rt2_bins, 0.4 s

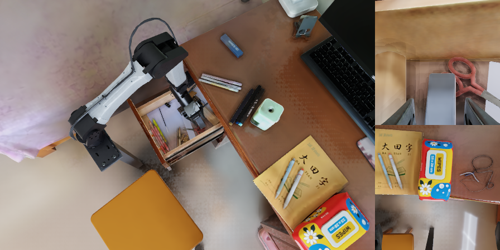R 275 -350 331, 52 0 -86, 2 -100 1, 98. L 365 204 -226, 7 -80 -60, -99 3 -16, 44. Camera 137 -5 786, 16 21 -96, 79 -61 0

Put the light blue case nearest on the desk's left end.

0 128 128 128 128 128 128 0 125 128 122 128 128 128 145
